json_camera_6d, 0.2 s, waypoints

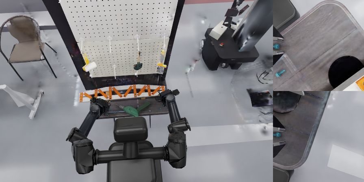R 255 121 1555, 10 46 88, 41 79 -45, 19. L -276 196 1515, -3 47 88, 55 -73 41, 19. Camera 1452, -1 -49 -87
{"right": {"position": [0.255, 0.121, 1.555], "rotation": [0.908, -0.406, 0.106, 0.408, 0.792, -0.455], "gripper": 0.019}, "left": {"position": [-0.276, 0.196, 1.515], "rotation": [-0.836, -0.494, 0.238, 0.547, -0.730, 0.409], "gripper": 0.019}}

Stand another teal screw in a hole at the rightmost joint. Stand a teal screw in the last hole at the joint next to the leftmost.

{"right": {"position": [0.255, 0.119, 1.555], "rotation": [0.909, -0.403, 0.104, 0.404, 0.796, -0.451], "gripper": 0.021}, "left": {"position": [-0.276, 0.196, 1.515], "rotation": [-0.837, -0.493, 0.237, 0.546, -0.733, 0.406], "gripper": 0.020}}
